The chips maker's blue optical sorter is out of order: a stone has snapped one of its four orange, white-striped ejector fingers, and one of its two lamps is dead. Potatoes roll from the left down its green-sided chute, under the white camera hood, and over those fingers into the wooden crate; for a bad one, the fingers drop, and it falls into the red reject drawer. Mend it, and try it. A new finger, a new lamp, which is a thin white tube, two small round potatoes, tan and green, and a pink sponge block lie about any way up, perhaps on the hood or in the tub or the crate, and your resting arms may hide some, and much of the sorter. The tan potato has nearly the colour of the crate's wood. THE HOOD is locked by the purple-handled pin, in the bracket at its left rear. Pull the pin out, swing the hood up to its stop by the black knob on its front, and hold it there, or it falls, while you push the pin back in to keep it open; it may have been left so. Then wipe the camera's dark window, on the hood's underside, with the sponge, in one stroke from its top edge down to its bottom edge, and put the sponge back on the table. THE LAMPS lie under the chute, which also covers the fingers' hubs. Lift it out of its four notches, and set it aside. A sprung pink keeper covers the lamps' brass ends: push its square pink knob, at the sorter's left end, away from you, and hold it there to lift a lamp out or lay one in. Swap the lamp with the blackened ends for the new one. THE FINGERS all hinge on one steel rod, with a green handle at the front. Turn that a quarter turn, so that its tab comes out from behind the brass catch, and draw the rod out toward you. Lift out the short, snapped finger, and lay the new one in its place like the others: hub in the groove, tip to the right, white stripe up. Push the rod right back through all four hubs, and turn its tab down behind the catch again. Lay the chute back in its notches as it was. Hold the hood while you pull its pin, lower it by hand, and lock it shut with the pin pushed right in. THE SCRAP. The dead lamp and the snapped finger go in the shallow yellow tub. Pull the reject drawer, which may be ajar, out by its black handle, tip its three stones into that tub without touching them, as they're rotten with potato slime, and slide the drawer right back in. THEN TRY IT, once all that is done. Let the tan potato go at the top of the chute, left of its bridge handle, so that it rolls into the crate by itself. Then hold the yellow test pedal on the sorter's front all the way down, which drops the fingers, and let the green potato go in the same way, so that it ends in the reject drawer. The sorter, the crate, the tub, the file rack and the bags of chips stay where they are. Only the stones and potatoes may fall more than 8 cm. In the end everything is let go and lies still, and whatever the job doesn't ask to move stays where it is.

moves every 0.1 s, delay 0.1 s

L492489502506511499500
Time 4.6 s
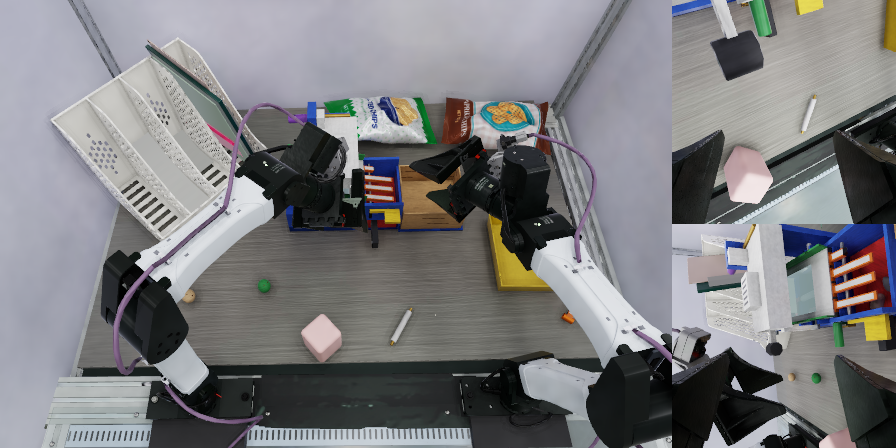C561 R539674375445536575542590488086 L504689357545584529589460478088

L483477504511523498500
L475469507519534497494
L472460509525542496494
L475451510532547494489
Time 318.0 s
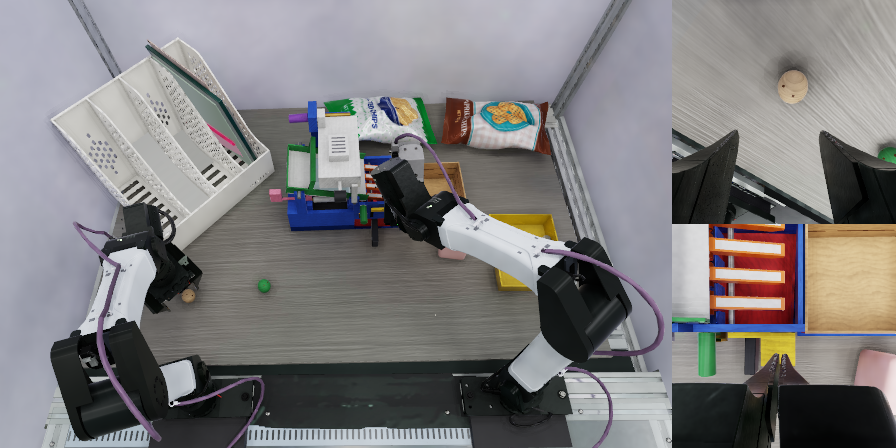C561 R531707379498568573600501502000 L417723336483597517568499573064

L499500498
L499500497
L500500498
L497510499498493502500
L495519501496486504500
L494526506497480503500
L495530511497476502500
L497527512500481502500
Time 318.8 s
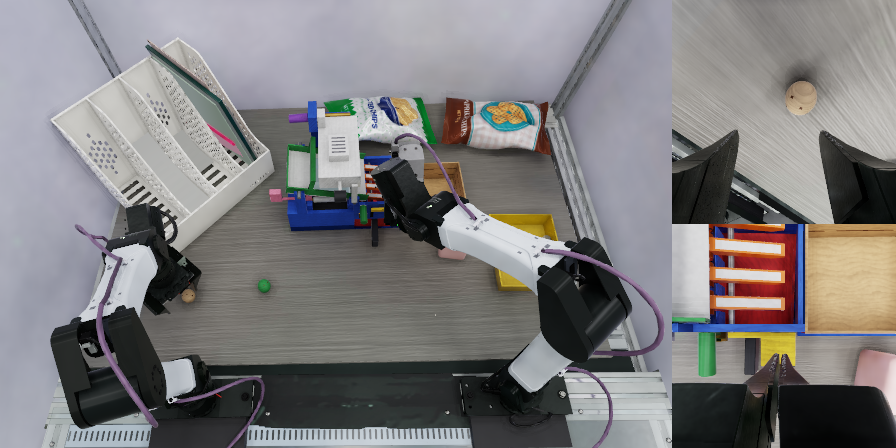C561 R531707379498568573600501502000 L416727336480597511560504580064

L498524512502486502500
L499521510503491502500
L499521507502494501500
L500517504501497501500
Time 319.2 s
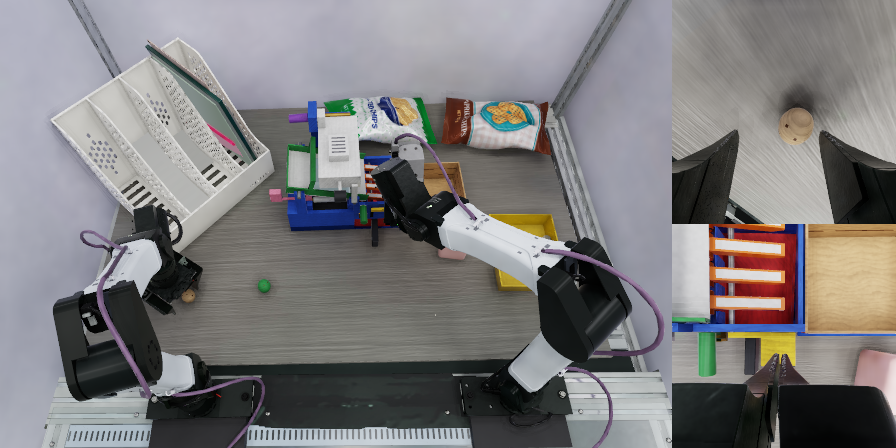C561 R531707379498568573600501502000 L415734338477597508550504587064

L500512503
L501507502
L501505501
L501505499500498501460
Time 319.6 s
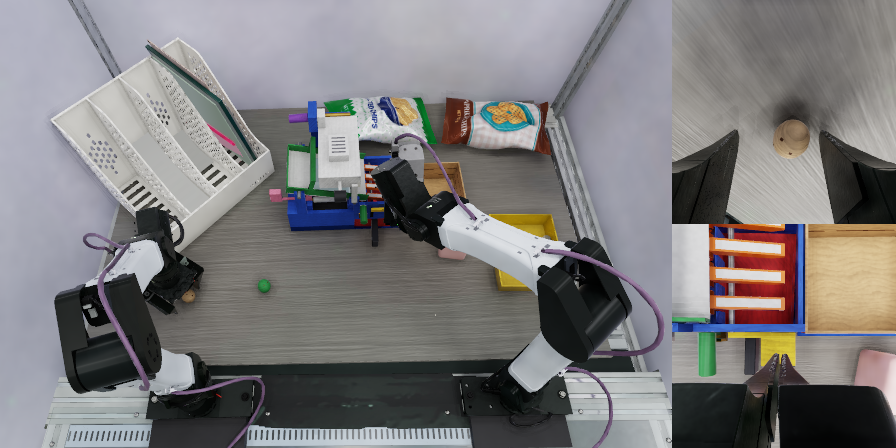C561 R531707379498568573600501502000 L414736340477597509549503587064

L501505499499498501460
L502506498499498500460
L502505498499498500471
L502505498499499500472
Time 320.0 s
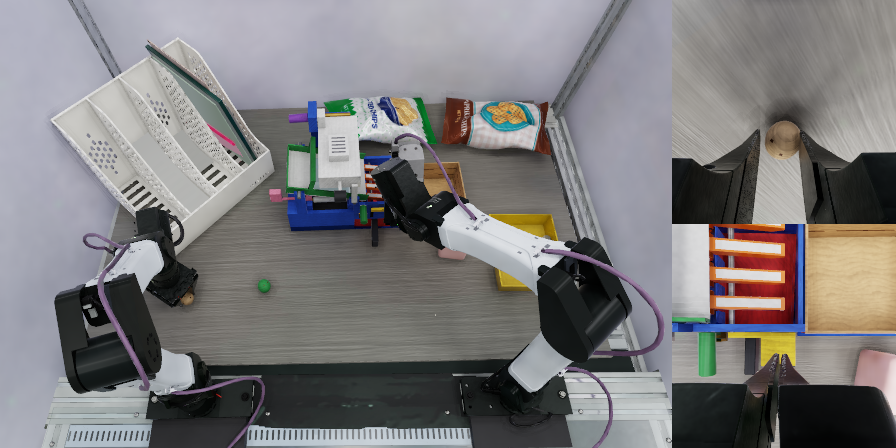C561 R531707379498568573600501502000 L414736340476597510549503587029

L502505498499499500472
L502489501
L502472503500498500490
L507452506502497500490
L512435512505496500490
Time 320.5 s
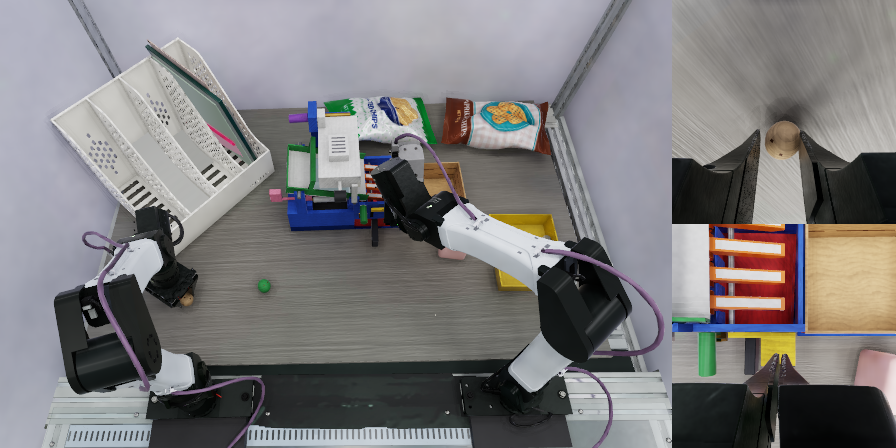C561 R531707379498568573600501502000 L414733339477597508548504587029

L523429508506494499490
L530431501504493497490
L534435492502491496490
L534435488501489495490
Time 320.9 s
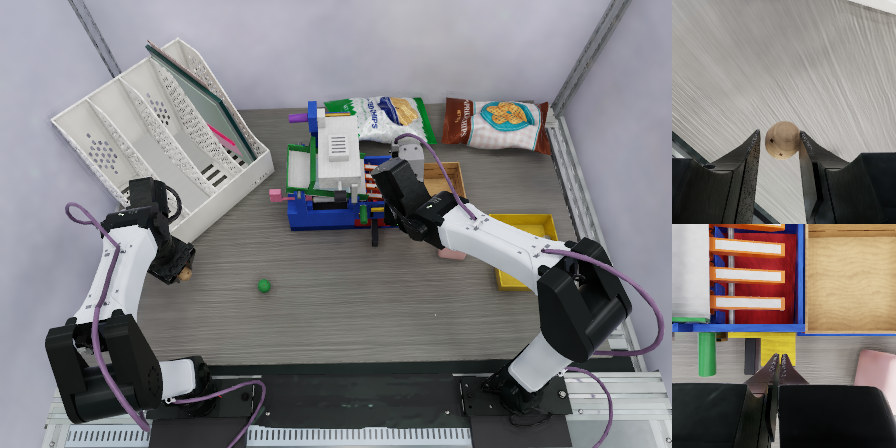C561 R531707379498568573600501502000 L421709345477595519547494588029

L532443504500489495490
L530452521499489495490
L526466532499490496490
L524478534498490496490
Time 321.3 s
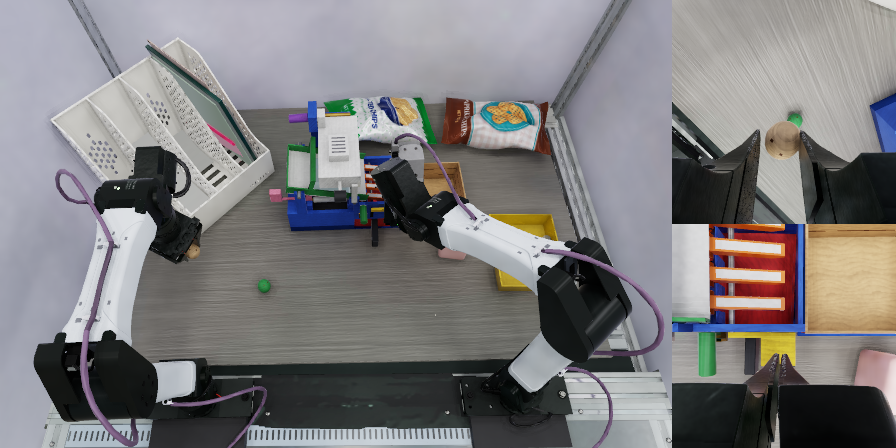C561 R531707379498568573600501502000 L429693350480595522542488590029

L522481531499491497490
L516485521500493498490
L518485523501494498490
L521486524501494498490
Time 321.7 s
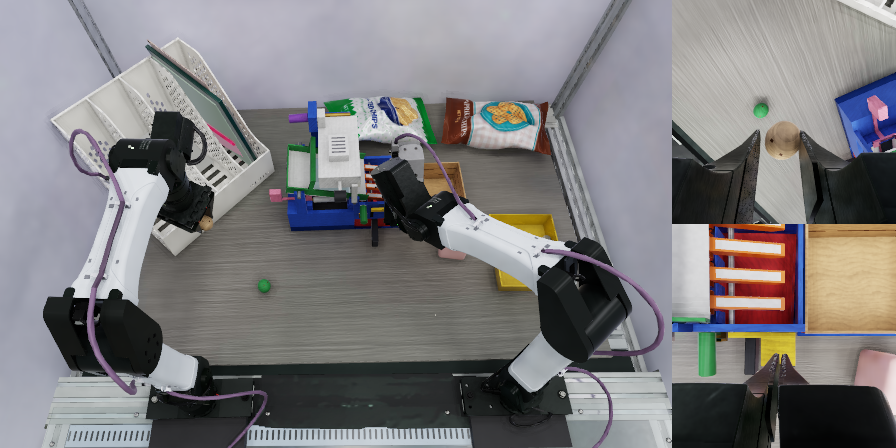C561 R531707379498568573600501502000 L435687360481596521536486592029

L526483532501494498490
L521488526501495498490
L522490523501494498490
L524491521500493498490
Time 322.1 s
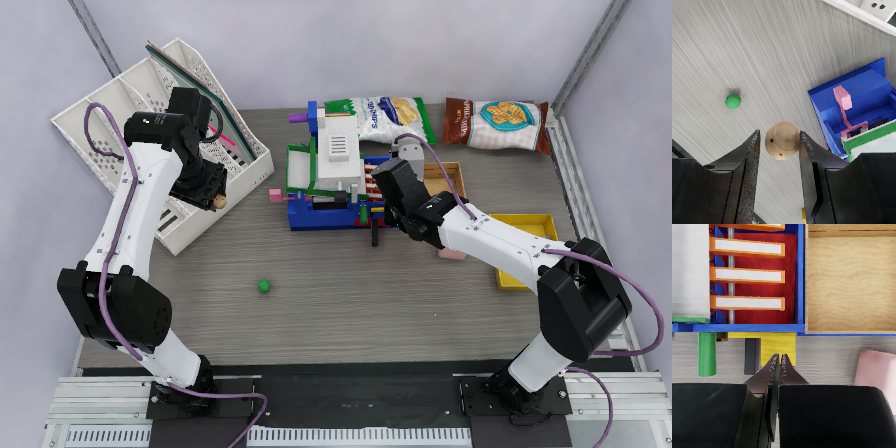C561 R531707379498568573600501502000 L442683369483596523534483593029

L531488529501493497490
L526492523501495498490
L527496520500494498490
L528497518500494498490
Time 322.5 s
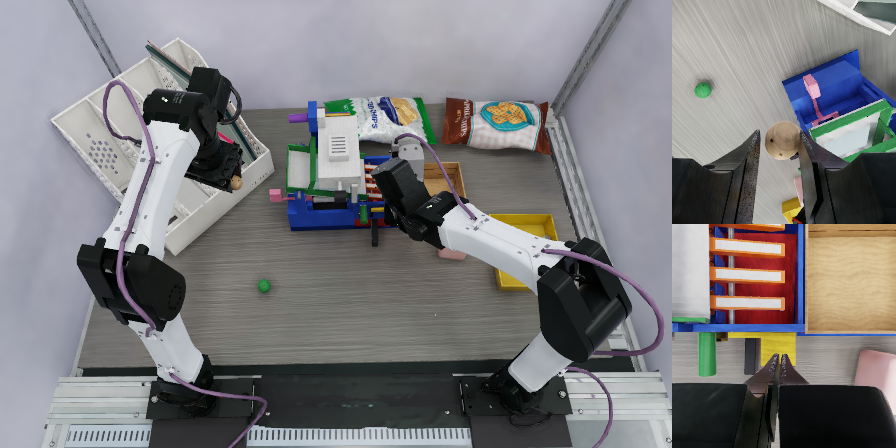C561 R531707379498568573600501502000 L450680377485596525530480593029

L535493525502494497490
L529497519501495498490
L528499518502494497490
L528499519503494496490
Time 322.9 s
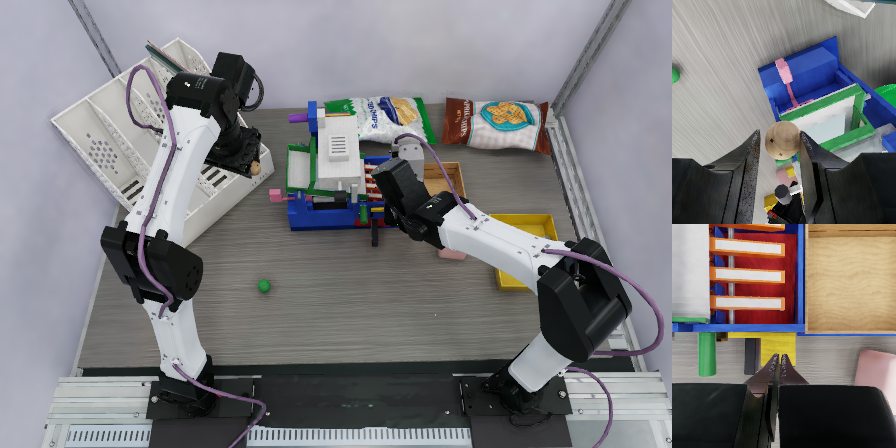C561 R531707379498568573600501502000 L459678385487595527526477594029

L535496527506494495490
L530498522505495496490
L534502519504495496490
L535504516503495496490
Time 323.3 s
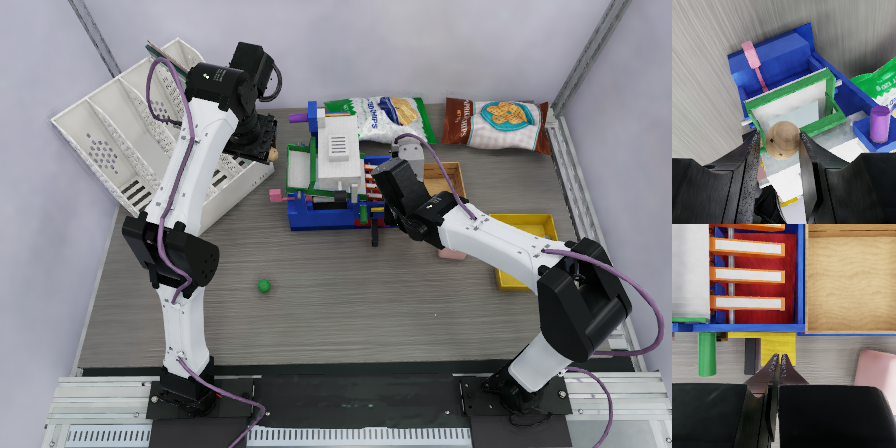C561 R531707379498568574600501502000 L468677392490594532522471593029

L539501519504494495490
L533513501497495498490
L522526482487494502490
L510529471483495505490
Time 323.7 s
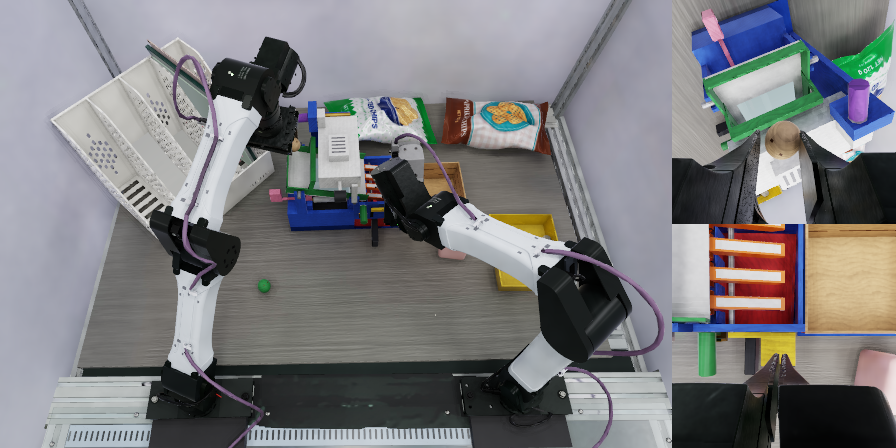C561 R531707379498568574600501502000 L477678396493593535519467592029

L501528479487496505490
L497520490494498503490
L494518496497499502490
L496513498
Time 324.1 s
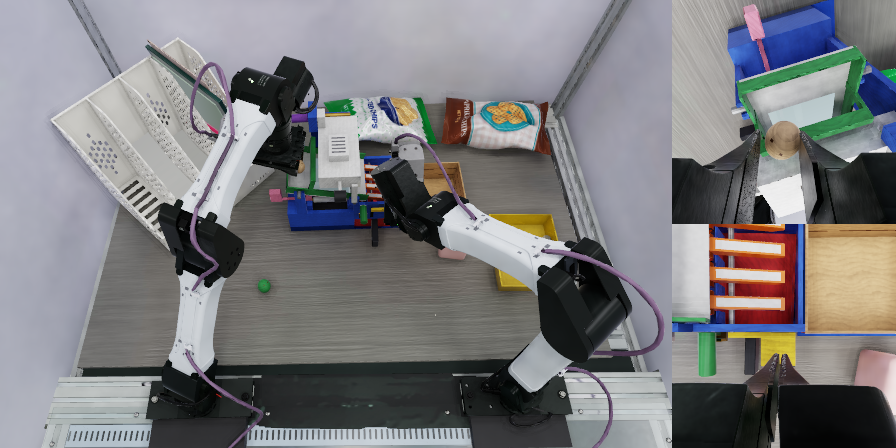C561 R531707379498568574600501502000 L478690390487597519519483597029

L499505504503499499490
L499499506505499498490
L498502504504500499490
L499502504504500499490
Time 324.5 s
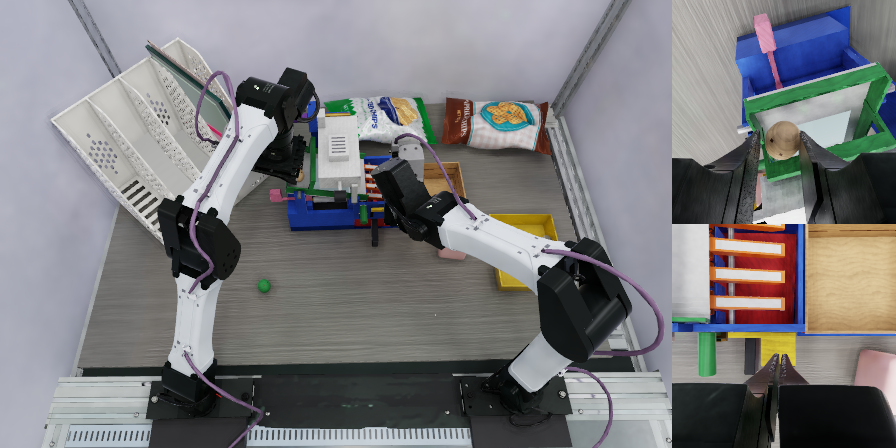C561 R531707379498568574600501502000 L477694390486597518518484597029

L500500504504500499490
L500496503504500499490
L500492502504500499490
L502491501503500498490
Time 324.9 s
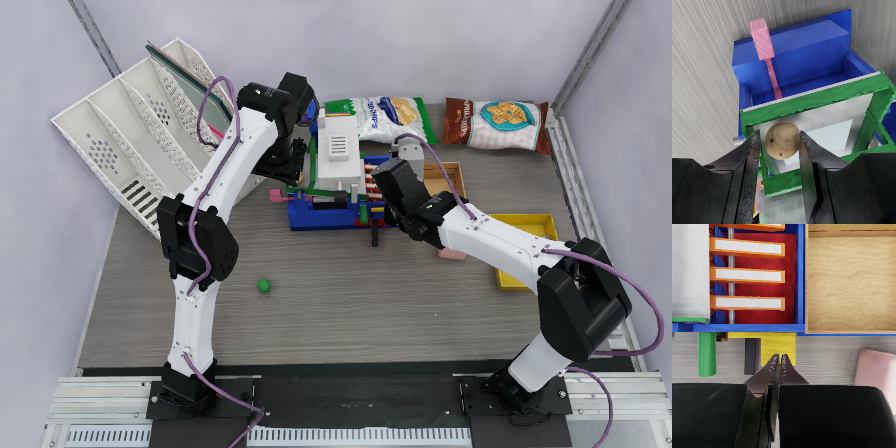C561 R531707379498568574600501502000 L477696391487597519518483597029

L504493500502499497490
L507494500501499496490
L508495500501499496490
L508494500501499496490
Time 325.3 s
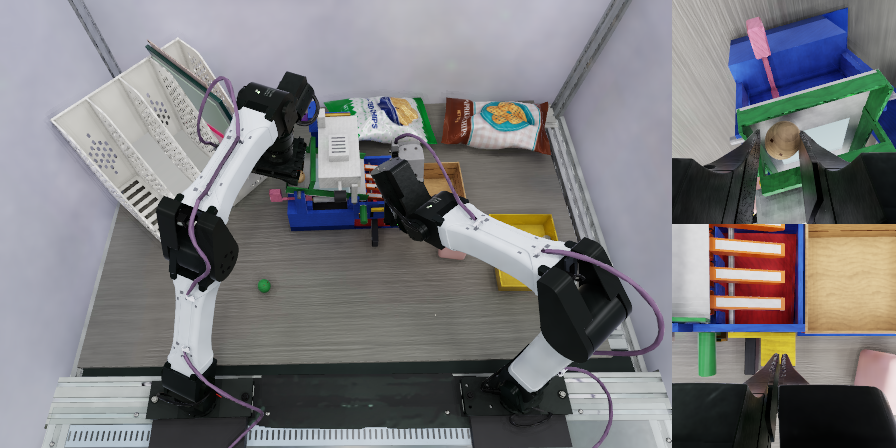C561 R531707379498568574600501502000 L478696392487597520518483597029

L507494501501499496490
L506494501502499497490
L506494501502499497490
L506495501502499497490
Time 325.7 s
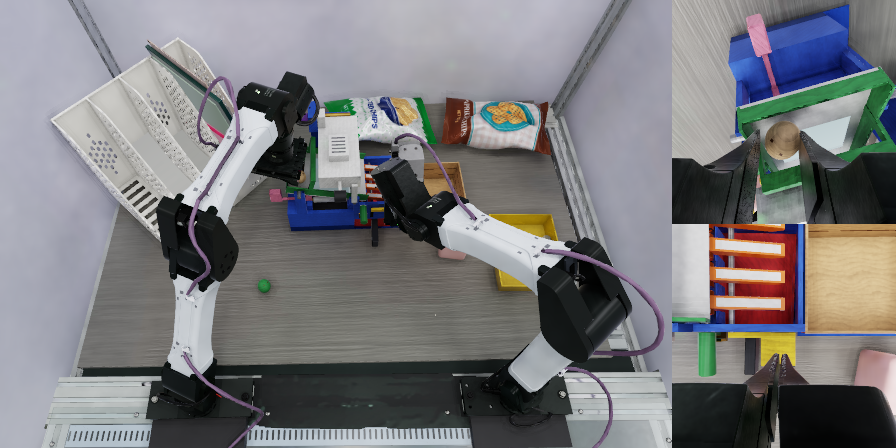C561 R531707379498568574600501502000 L478696392488597520518483597029

L505495501502499497490
L505495500501499497490
L505495499501499497490
L505495499
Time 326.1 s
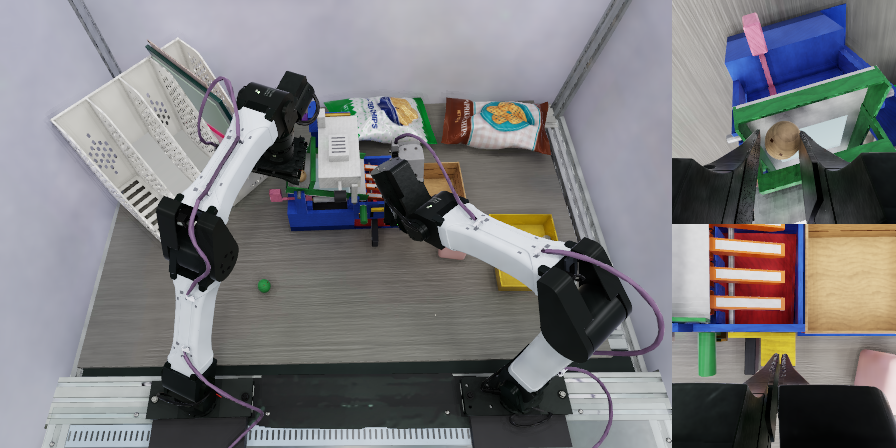C561 R531707379498568574600501502000 L478696392489597520518482597029

L504495499
L504495499
L504495499
L504495499
L504495499
L504495499
L503495499
L502495499
L502495500
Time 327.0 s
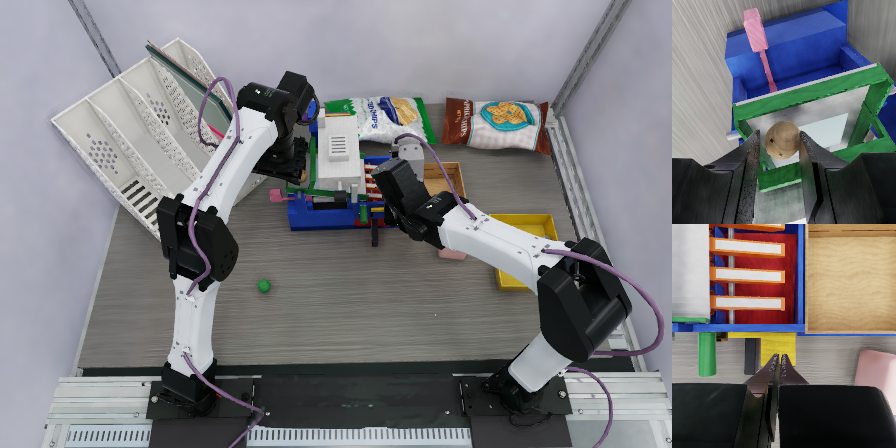C561 R531707379498568574600501502000 L479696392490597520517482597029

L502495499
L501496499
L501496499
L501495499
L501496499
L501496499
L501496499
L501496499501499500516
L501496499501499500516
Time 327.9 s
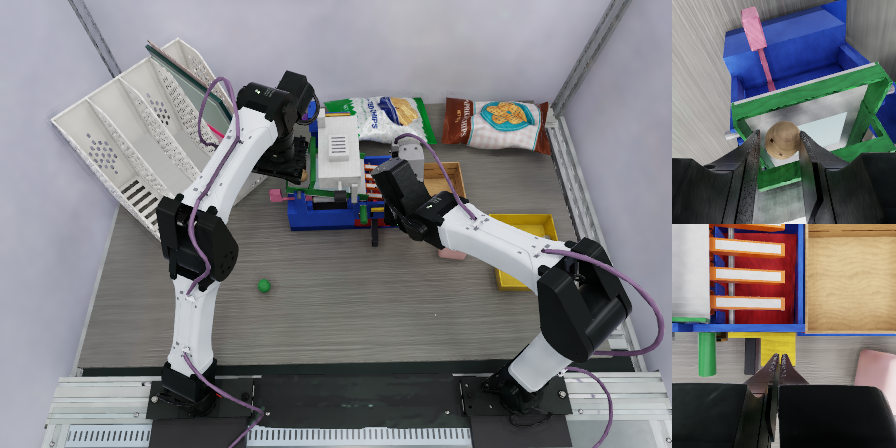C561 R531707379498568574600501502000 L479696392490597520517482597029

L501496499501499500515
L501496498
L501496498
L500496499
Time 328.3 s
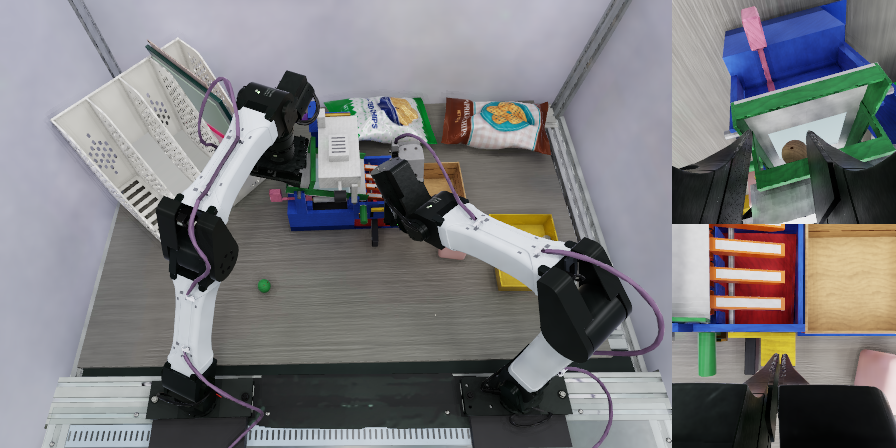C561 R531707379498568574600501502000 L479696392490597520516481597042

L499496499
L500492495500500500500
L501489490499500501500
L501489490
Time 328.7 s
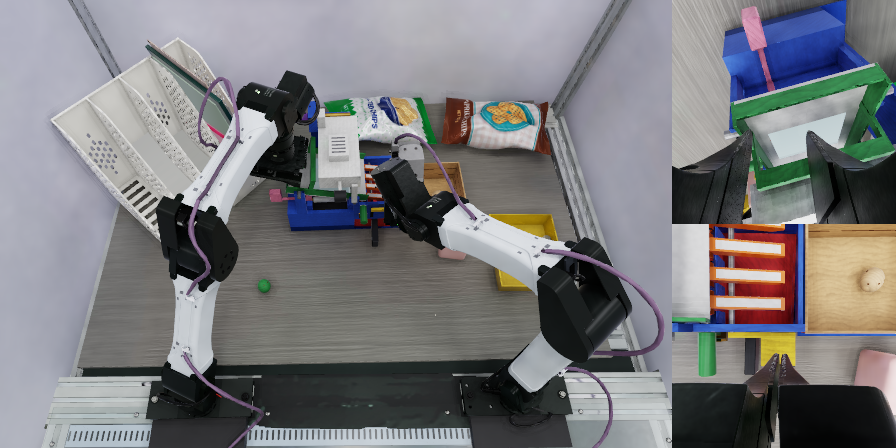C561 R531707379498568574600501502000 L479696392490598520516482597042

L500489492
L502484492
L503478491499500501500
L506468493501501500500
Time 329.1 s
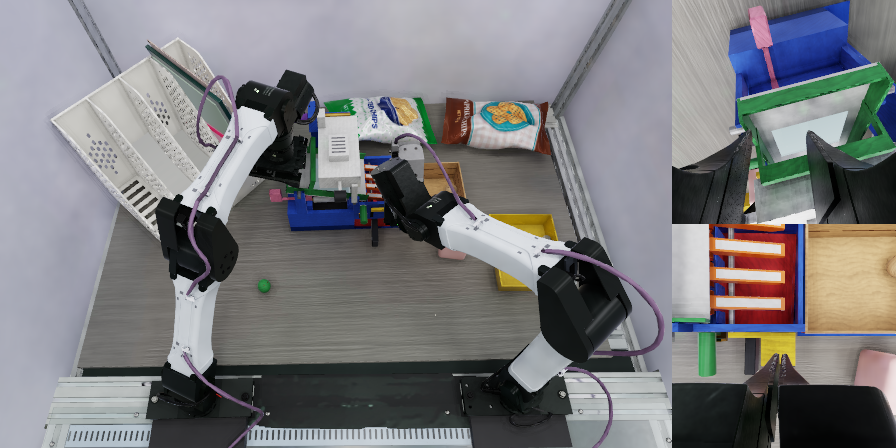C561 R531707379498568574600501502000 L479692391490597520515481597042

L507468495501501500500
L510480501503507500505
L513488507504513501505
L510490508506523503507
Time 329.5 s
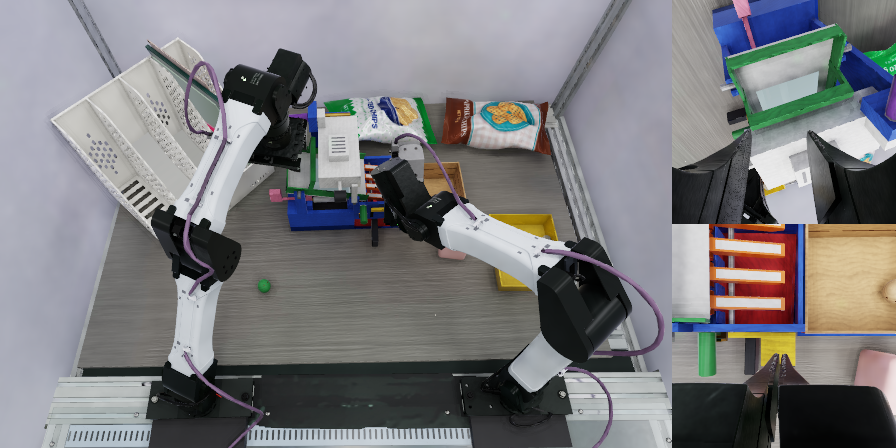C561 R531707379498568574600501502000 L481679392495595530515471595044

L506493503507531505500
L496503481500538509506
L489505465496542512500
L484499455496545511506
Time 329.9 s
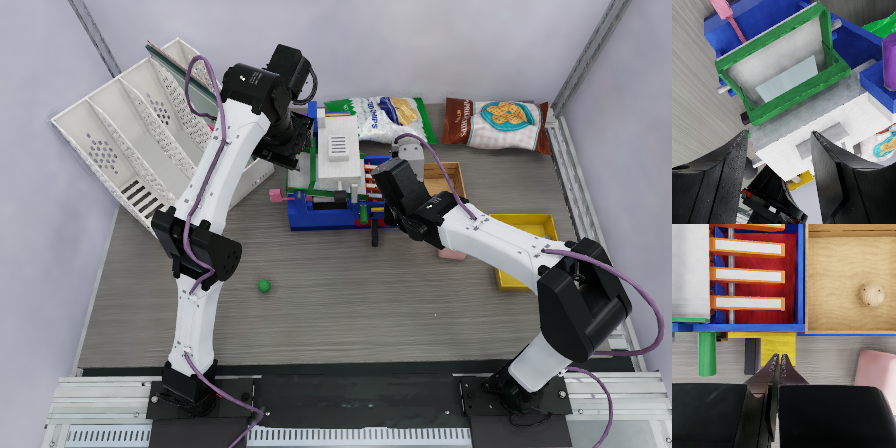C561 R531707379498568574600501502000 L482679390499595531540472587050

L480497454497547511505
L479502455498549511507
L479507459499551510505
L479512462500552509506
